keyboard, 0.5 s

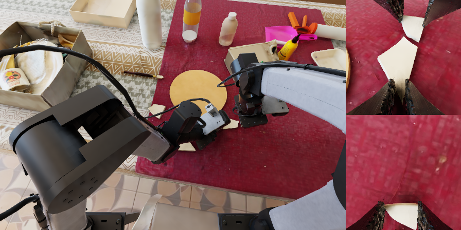R 253 524 254, 34 94 7, 12 3 -99, 33. L 154 538 230, 83 46 32, 37 -1 -93, 13. Camera 551, 1 89 46, 100 -1 0

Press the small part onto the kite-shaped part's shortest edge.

R> a3 x7 L> d1 r1 x1
